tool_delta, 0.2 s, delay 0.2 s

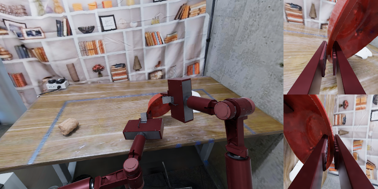R 104 324 543, -40 35 85, -14 -94 32, 7. L 39 433 541, 24 6 97, 94 -27 -21, 7. Base. Camera 524, 0 51 86, 100 0 0

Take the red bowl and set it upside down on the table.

R498501500500500499496 L501501486500500501523 B500500500
